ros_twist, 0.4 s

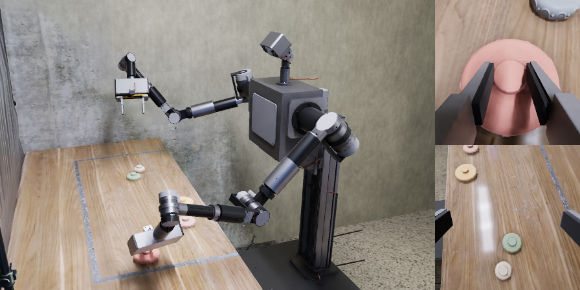R 646 -327 314, 12 70 -71, 99 -17 0, 82. L 737 358 37, 12 -69 -71, -98 -18 0, 24. Base. Head 0 46. Camera 938 1593 849, -32 -88 -34, -94 34 0

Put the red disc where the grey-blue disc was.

right_twist: {linear: {x: 0.000, y: 0.000, z: 0.000}, angular: {x: 0.00, y: 0.00, z: 0.00}}
right_gripper: {position: 0.082}
left_twist: {linear: {x: 0.001, y: -0.001, z: -0.009}, angular: {x: -0.01, y: -0.01, z: 0.00}}
left_gripper: {position: 0.000}
cmd_vel: {linear: {x: 0.000, y: 0.000}, angular: {z: 0.000}}
head: {pan: 0.00, tilt: 0.00}
